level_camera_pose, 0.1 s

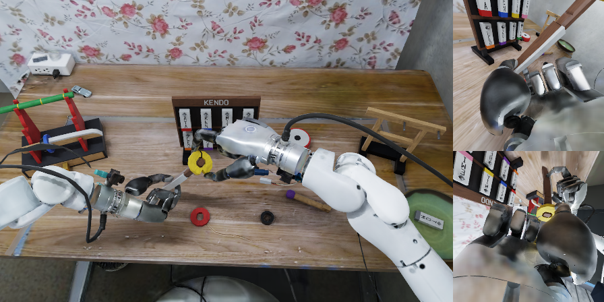R -46 603 394, -77 63 -6, 40 42 -81, 49, tips 27 -130 248, 26 -193 248, 29 -143 144, 51 -138 138, 63 -148 117. L -132 760 436, 61 13 78, 65 47 -59, 11, tips -39 158 225, -39 180 226, -14 157 133, 6 160 130, 24 168 117. Camera 877, 0 82 57, 100 0 0
R489651348423563494540542419049t500500500i500500500m500500500r500500500l500500500 L467690359561513578565547441011t500500500i500500500m500500500r500500500l500500500

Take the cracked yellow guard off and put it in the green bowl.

R492646347423563495540542419032 L467690359561513578565548441000i500499500
